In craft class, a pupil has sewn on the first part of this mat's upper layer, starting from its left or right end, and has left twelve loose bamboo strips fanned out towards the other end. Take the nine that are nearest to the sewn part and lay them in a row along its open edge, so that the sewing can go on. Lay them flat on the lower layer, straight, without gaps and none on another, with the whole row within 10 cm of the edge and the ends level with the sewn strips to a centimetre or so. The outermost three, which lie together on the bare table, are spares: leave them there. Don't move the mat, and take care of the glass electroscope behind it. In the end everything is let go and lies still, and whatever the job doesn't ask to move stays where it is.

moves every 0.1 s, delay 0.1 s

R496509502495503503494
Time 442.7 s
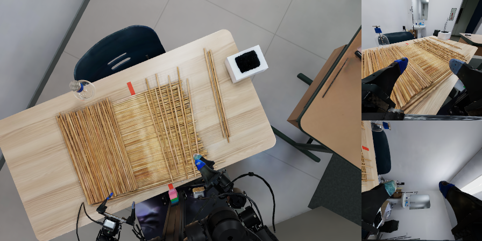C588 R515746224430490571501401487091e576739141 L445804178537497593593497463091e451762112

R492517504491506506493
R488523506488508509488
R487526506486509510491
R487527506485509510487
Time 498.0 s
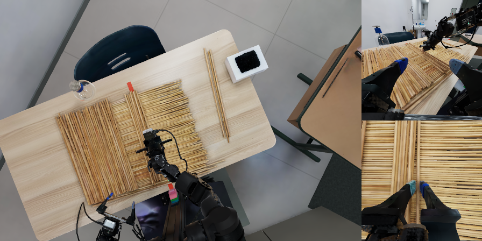C588 R468835242475578557594505533007e522769187 L445804178537497593593497463091e451762112

R487499498499500505500
R490499499499499504500
R491499499499499503500
R492499500499500503500
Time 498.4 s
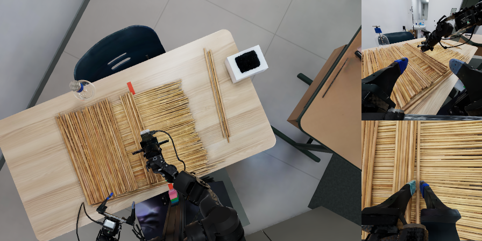C588 R463835241470577555593513533007e520768188 L445804178537497593593497463091e451762112

R493499500
R494499501500500502500
R496499502
R497499502
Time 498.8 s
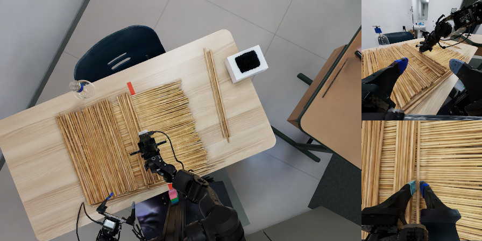C588 R460835240467577555593516533007e519767190 L445804178537497593593497463091e451762112

R497499502500500501500
R499499503
R501499503
R501499503
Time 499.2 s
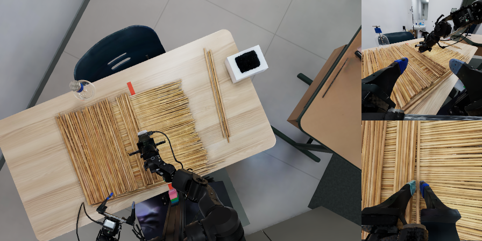C588 R459835240466577554593517533007e519767191 L445804178537497593593497463091e451762112

R501499503
R501499502
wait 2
R501490501
R502481501
R493481491501500503500
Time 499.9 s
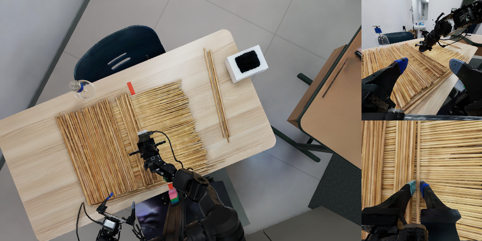C588 R460832240467578553593517533007e520768191 L445804178537497593593497463091e451762112

R484487480500500505500
R482496472498500505500
R481499473499501505500
R490505484500501503500
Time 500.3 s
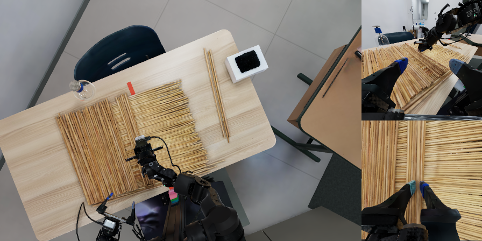C588 R454829231462577552592524531007e522769188 L445804178537497593593497463091e451762112

R497509493
R502509501
R501505504
R504501506503500499500
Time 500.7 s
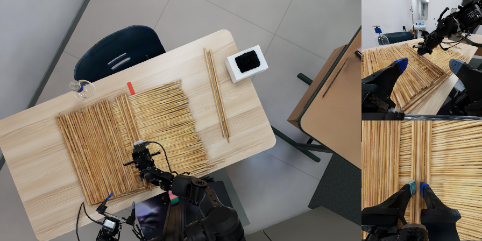C588 R453833228462577551592525531007e520768188 L445804178537497593593497463091e451762112

R508500506502501498500
R511500507502502497500
R513500507502502496500
R512499506502502496500
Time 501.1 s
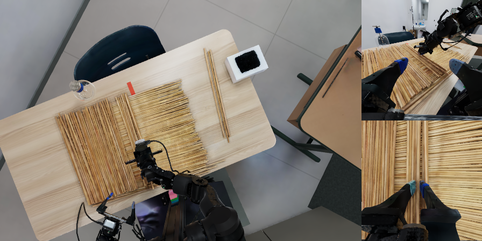C588 R457833231466577554593521530007e521768190 L445804178537497593593497463091e451762112

R512499505502501496500
R506499502
R506500502502500499500
R506500503502501499500
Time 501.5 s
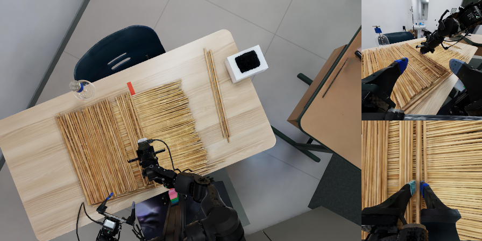C588 R460833232469578555594517529007e523768191 L445804178537497593593497463091e451762112

R508500503
R506498505501500498500
R506497506
R505496506501500498500
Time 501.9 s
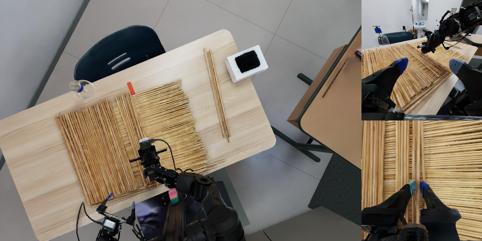C588 R462833233471578555595515529007e524769191 L445804178537497593593497463091e451762112

R504496506
R501497504
R500498503
R500498503
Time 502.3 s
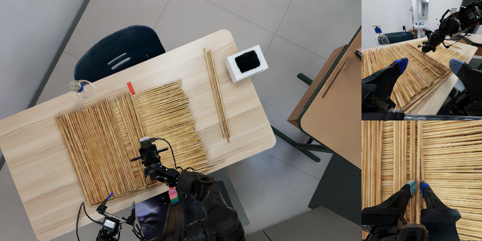C588 R463833234472578555595514529007e525768192 L445804178537497593593497463091e451762112

R500498503
R500498503
R500498502
R500499502
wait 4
R506498509501498497500
R512495518502497494500
R514498523503497494500
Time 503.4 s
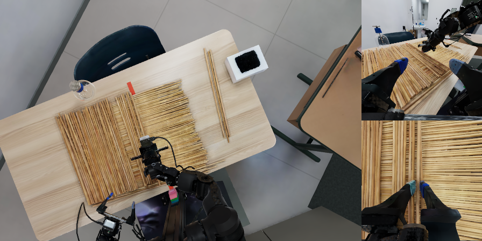C588 R466832237474578556594509532007e526768193 L445804178537497593593497463091e451762112

R511503519502498496500
R506509510501498497500
R504513503
R496510496499501501500
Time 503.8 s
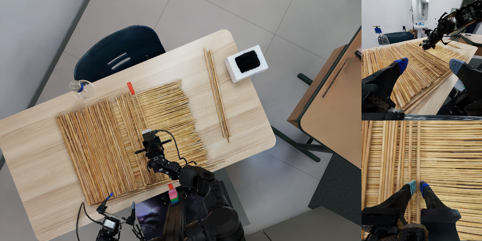C588 R469834243476578558594504534007e526767196 L445804178537497593593497463091e451762112

R489504494498501504500
R488501494498501505500
R489501495498501504500
R489501495497500504500
